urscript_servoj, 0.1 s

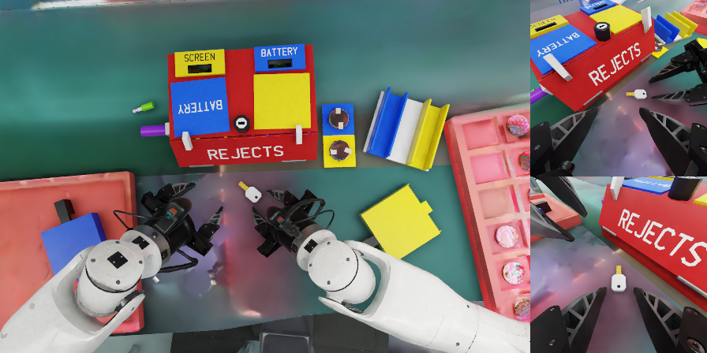R joints -71 -50 23 -115 44 36 -20, 321 44 34, 46 56 -69, 77 -64 0, 43. L joints 107 -26 -74 -131 -52 45 6, 327 158 91, 47 -40 -79, -64 -77 0, 67. Camera 301 -1 868, 9 5 -99, 0 -100 -5
servoj([-1.2408, -0.8746, 0.3940, -2.0064, 0.7684, 0.6241, -0.3576]) # right
rq_move(122) # right
servoj([1.8669, -0.4532, -1.2922, -2.2894, -0.9063, 0.7780, 0.1040]) # left
rq_move(48) # left

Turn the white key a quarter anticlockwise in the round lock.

servoj([-1.2325, -0.9125, 0.3872, -1.9605, 0.7613, 0.6174, -0.3584]) # right
rq_move(136) # right
rq_move(45) # left
